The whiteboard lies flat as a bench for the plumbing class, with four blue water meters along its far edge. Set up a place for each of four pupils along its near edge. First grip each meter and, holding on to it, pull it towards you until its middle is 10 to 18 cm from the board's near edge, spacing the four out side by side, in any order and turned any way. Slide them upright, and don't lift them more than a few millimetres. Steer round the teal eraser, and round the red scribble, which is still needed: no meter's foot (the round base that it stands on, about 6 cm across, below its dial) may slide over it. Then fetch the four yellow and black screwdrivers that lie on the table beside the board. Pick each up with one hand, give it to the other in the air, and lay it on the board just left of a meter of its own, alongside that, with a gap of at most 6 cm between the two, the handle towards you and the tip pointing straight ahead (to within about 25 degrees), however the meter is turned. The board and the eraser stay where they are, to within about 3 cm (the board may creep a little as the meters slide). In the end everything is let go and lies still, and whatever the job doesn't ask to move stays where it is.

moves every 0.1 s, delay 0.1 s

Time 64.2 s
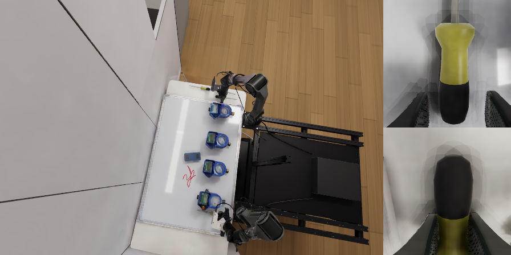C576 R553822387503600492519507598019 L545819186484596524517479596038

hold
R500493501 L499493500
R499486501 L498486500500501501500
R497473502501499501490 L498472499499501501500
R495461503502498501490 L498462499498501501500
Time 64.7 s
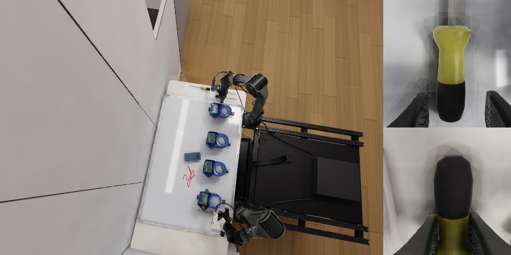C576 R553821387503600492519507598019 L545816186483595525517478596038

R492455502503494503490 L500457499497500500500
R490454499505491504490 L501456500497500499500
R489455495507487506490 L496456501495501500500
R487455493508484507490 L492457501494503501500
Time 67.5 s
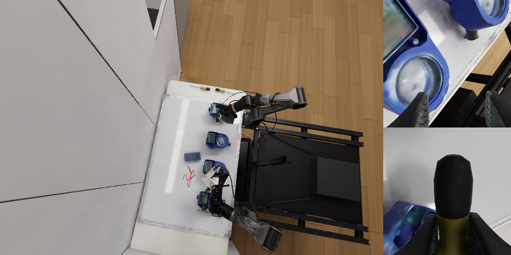C576 R540777334442582494420445522019 L540772256522574564556437553038

R502488472505481510490 L505487541506505495500
R502488476504483510490 L505488538505504496500
R503488479504484509490 L505489535505504496500
R504487480504484509490 L505489535505504496500
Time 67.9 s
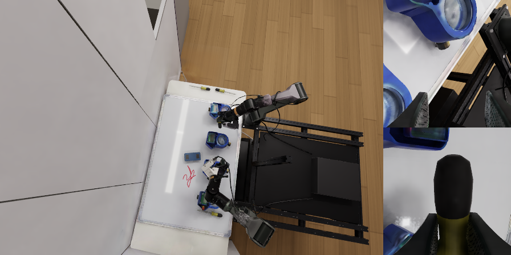C576 R542775324439578485421438501019 L543769268532569565555430546038

R506486479504482511490 L506489538506504496500
R508486477504481512490 L508488542507504496500
R507487481503483512490 L507489538506503496500
R506488485502487510490 L506490531505502497500
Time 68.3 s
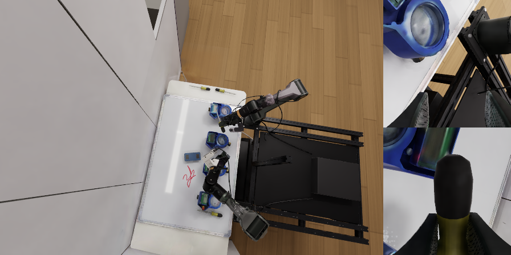C576 R545773317436573475429432482019 L546767280540563567554425539038

R506489487502487511490 L506491530505501496500
R507489487501488511490 L508491531506501496500
R507489489501488511490 L508492530506501496500
R504490493499493508490 L505493521504501498500
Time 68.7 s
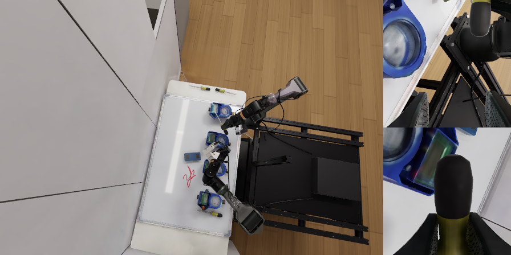C576 R548771313434568468440427469019 L548766289544558568551421535038

R503491494499494507490 L504493517504501499500
R503491495499495507490 L504493516504501499500
R503491495499495507490 L504493516504500499500
R502491496499496507490 L504494515503500499500
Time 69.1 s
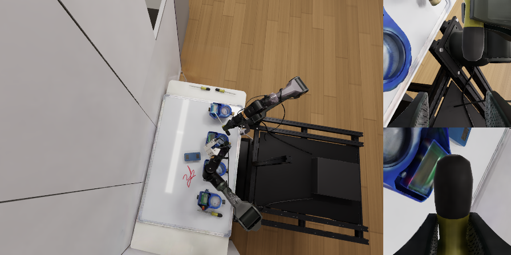C576 R550770312432564463447423464019 L550765294547555569549419532038

R501492496499496506490 L503494514503500499500
R501492496498497506490 L503494513503500499500
R501492496498497506490 L503494513503500499500
R501492497498497506490 L503494513503500499500
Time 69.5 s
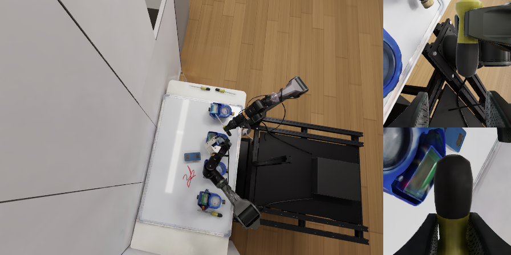C576 R551769311432561460453421460019 L551765297548553569548417530038

R501492497498498505490 L502494510
R500492498498499504490 L501495507
R498493499498501503490 L500495505
R498493500498501503490 L500495504
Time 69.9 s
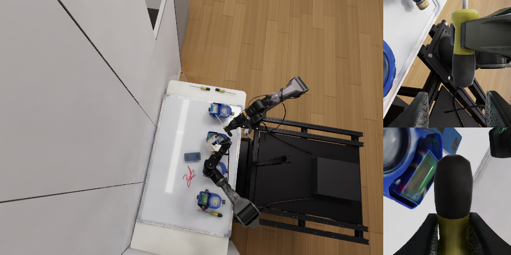C576 R552769310431559458456420459019 L552764299549552570547417529038

R498493500498501502490 L500495504
R498493501 L500495504
R498494500 L500496504
R498495500 L500497503
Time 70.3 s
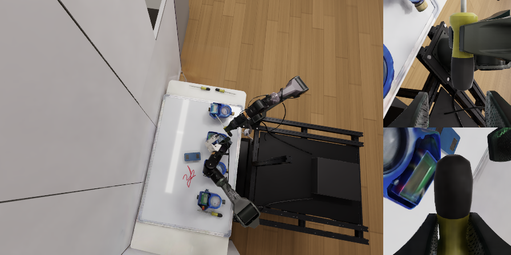C576 R552769310431559458456420459019 L552764299549552570547417529038

R498496500
R499496500
R499497500
R499497500
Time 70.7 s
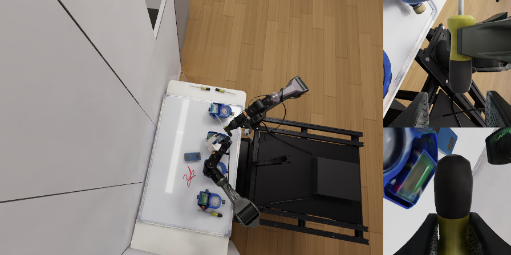C576 R552768310431558457457419460019 L552763300549551571547416528038

hold
hold
hold
hold
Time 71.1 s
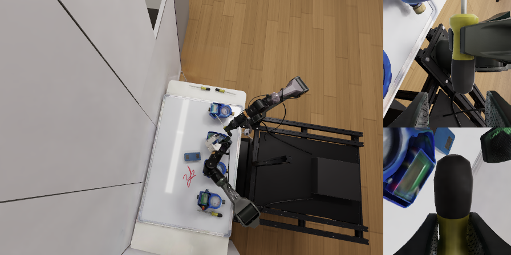C576 R551767310430557457457419461019 L552763300549551571547416528038

hold
L507502507500499500500
L512504512501498501500
L513504512
L510508511
L508509509
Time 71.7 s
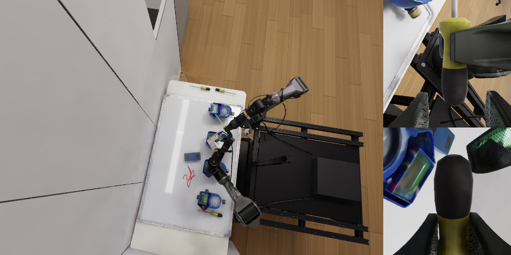C576 R551767310430557457457418461019 L555763304547551572548417528038

L507510508
L506509507
L505508506
L505507505
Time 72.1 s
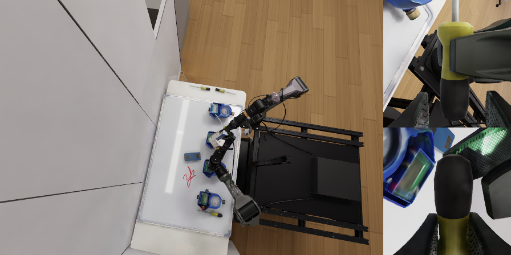C576 R551767310430557457457418461019 L557766307547551572547416529038

L505506505
L505506506
L503505504
L502503502
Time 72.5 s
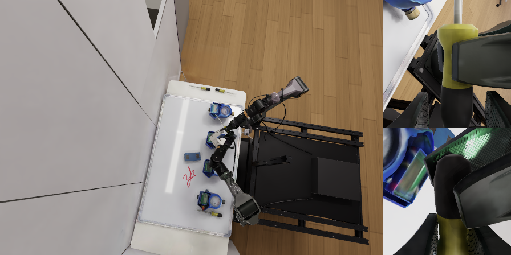C576 R551767310430557457457418461019 L558767309547551572547416529038

hold
hold
hold
L500501499500500501462
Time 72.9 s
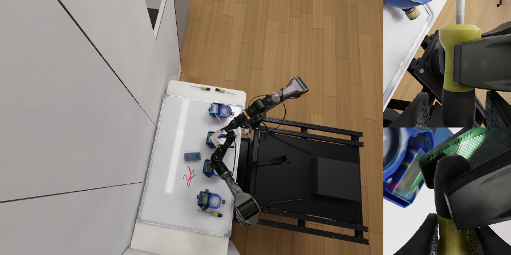C576 R551767310430557457457418461019 L559768309547551572547416529038

L500501499500500500462
L500500499500500500478
L500501499500500500480
L500501499500500500480
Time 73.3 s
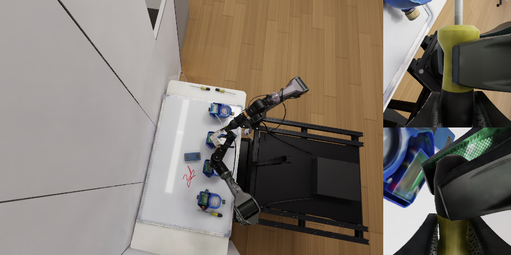C576 R551767310430557457457419461019 L559768309547551572547417529021

L500501499500500500480
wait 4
R500500500500500500520
R500500500500500500521
R500500500500500501516
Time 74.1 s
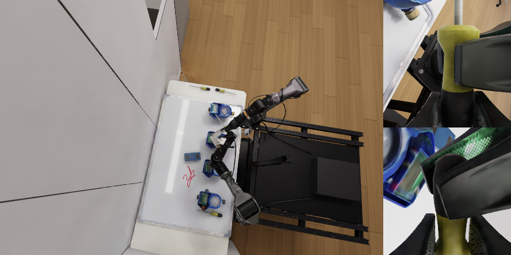C576 R551767310430557457457419461029 L559768309547551572547416529021

L499498500
L499498501
L499498501
L499498500
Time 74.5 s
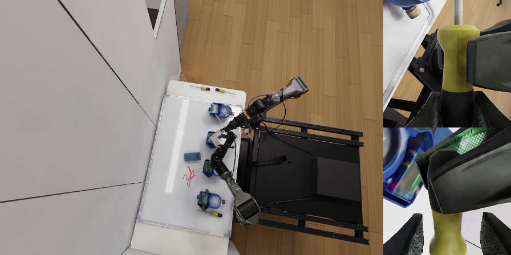C576 R551767310430557457457418462038 L559769309547551572547416529021

R506497504 L499498500
R512492508501500499500 L499498500
R514491515501504495500 L499498500
R513490520500508491500 L499498501
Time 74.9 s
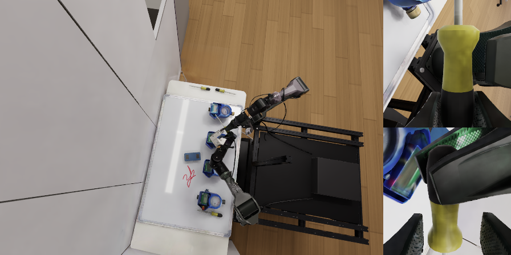C576 R553765311429556458458418461038 L559768309547551572547416529021

R501496521499513488500 L498499495499499501490
R491503519498516487500 L497500489497498501490
R483508517498518486509 L494502480495495501490
R480511517498520486509 L493503474493493501490
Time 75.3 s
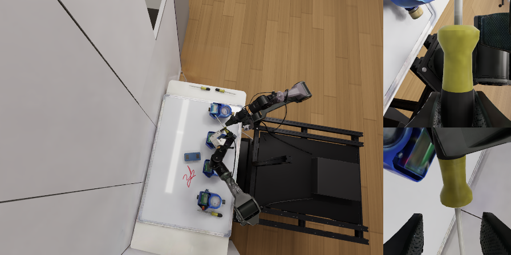C576 R553763317429562466447422468038 L558768308546552572547417530020

R478510520499521487500 L492505469492491502490
R478510521498522488500 L492506467491491502490
R479509523498522489500 L493508466490490502490
R480508524497522489500 L493509467490490502490
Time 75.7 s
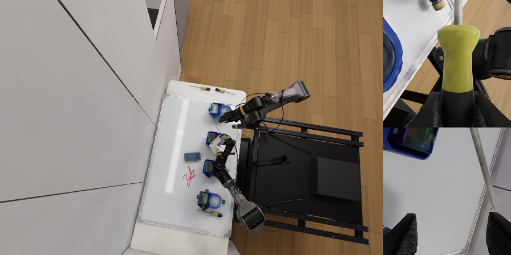C576 R544766323433571481430430487046 L556769297539559571546421541020

R481508526497522490500 L494511467490489503490
R482508527497522490500 L494512467490489504490
R484508529496523491500 L496513466490489504490
R485508530496523491500 L496513466490489504490
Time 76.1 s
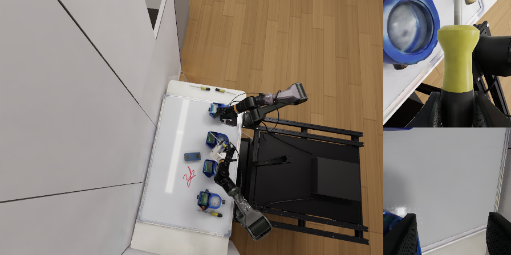C576 R538768329436577492423436505046 L555771288530567568544427553020

R487508531495523491500 L497512466490489505490
R488508532494522491500 L498511466490488505490
R489509533494522491500 L499510466490489506490
R490510533493522491500 L500509467491489506490
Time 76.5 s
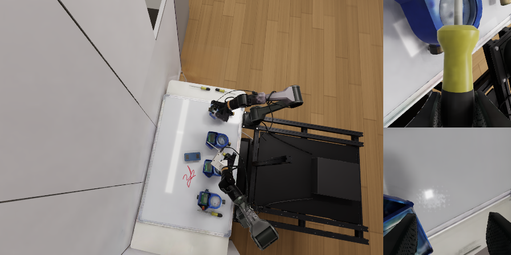C576 R532770339443582504422444528046 L554775276519576563541436565020

R491510533492522492500 L500507467491490506490
R492511533491522492500 L500506466492490506490
R493513533491522492500 L499506466492490506490
R493514533491522492500 L499506465492491505490
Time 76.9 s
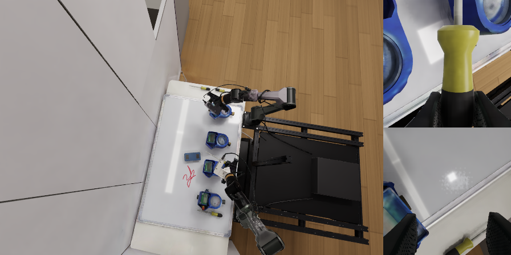C576 R527773352452587512429454553046 L553777264505583555536447577020

R494516534491522491500 L499507465492491505490
R494517535490522491500 L500508464492491505490
R495518535490522492500 L499510464492490505490
R496520534490522492500 L498511464492490505490
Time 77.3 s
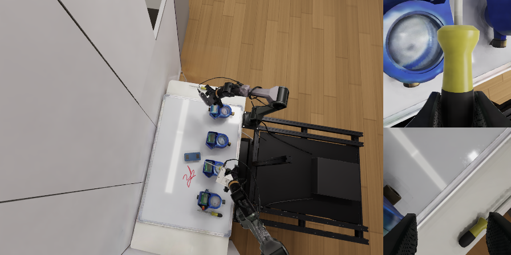C576 R523778364462591515442464573046 L553778253495587549530455584020

R497521533490522492500 L497514466491489505490
R497523533490522492500 L497516467491489505490
R499524533491521492500 L496521470491489505490
R500525532491521492500 L497524472490490505490
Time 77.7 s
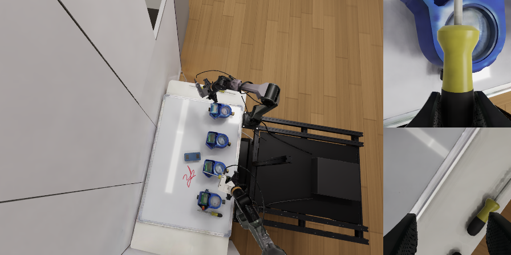C576 R520785377472595514460475588046 L552782242485591539522464591020

R501526532491521492500 L499528478491492504490
R502526531490522492500 L500531483491494504490
R504527530490522493500 L502533489492497504490
R505527530490522493500 L504534495494499503490
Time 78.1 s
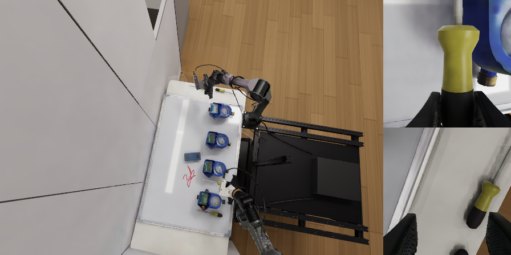C576 R519793388483598512481485597046 L552790234478593528515474596020

R505519519493515495500 L503524499496500502490
R506517516493514495500 L503522501497500502490
R506516515493513496500 L503522501498501502490
R506517516493513496500 L504524501498501501490
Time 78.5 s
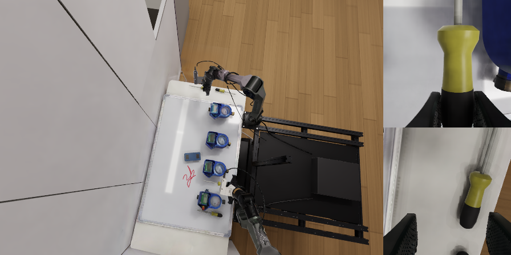C576 R519799396488599509496491600046 L553797234476594525514478597020

R506512510495509496500 L503518500
R506510508495508496500 L502515500
R506509507495507497500 L502514499
R506509508495507497500 L502514499
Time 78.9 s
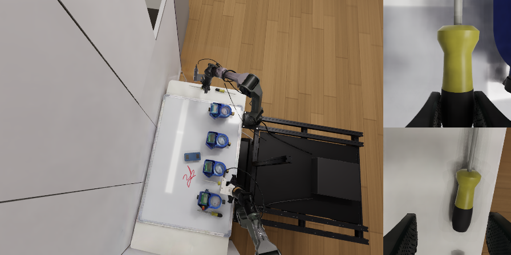C576 R520804401492599506509495600046 L554803234476594523514480597020

R506509506496507497500 L502513499
R505508505496506497500 L502513499
R506507504496506497500 L502512499498502500490
R506507505496505498500 L502512498498502500490
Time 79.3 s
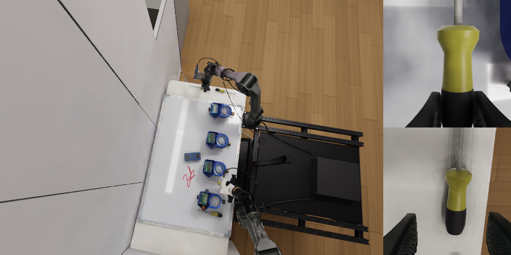C576 R520806404493600504515497599046 L554806234475594523514480597020

R506507504496505498500 L502511498
R505505502497504498500 L501509498
R504503500497502498500 L501507498
R503501499497501498500 L501506498
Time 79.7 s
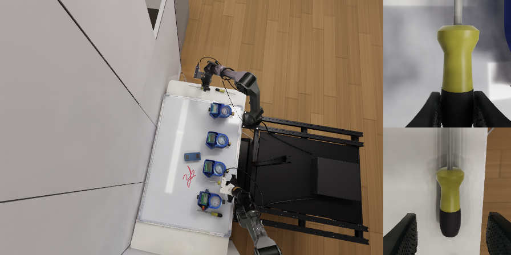C576 R521808406494600503519498598046 L554807234476594523515480597020

R504501499497501498500 L501506497
R504501498497501498500 L501506497
R504502498 L501505497
R503501498 L501504498
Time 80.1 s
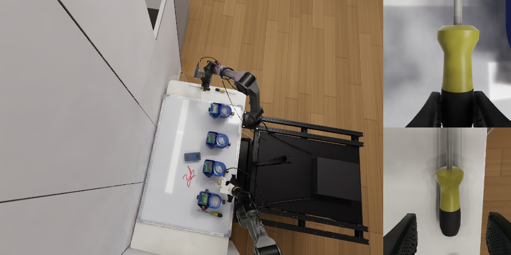C576 R521808406495600502520499598046 L554808234476594523515481597020

R502501499 L501502499
hold
hold
hold
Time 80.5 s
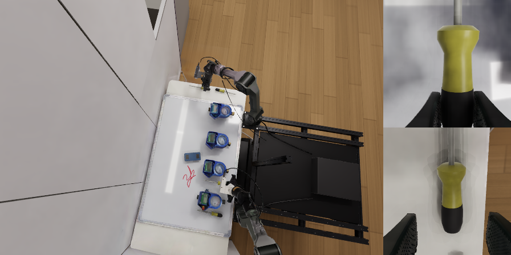C576 R522808405496600500521501598046 L554809233476595522516482597020

hold
R498508501 L500507500
R496516502501499500500 L499514500500500499490
R496522502 L499517500
R496522502 L499515501501500498490
R497521500 L499512501
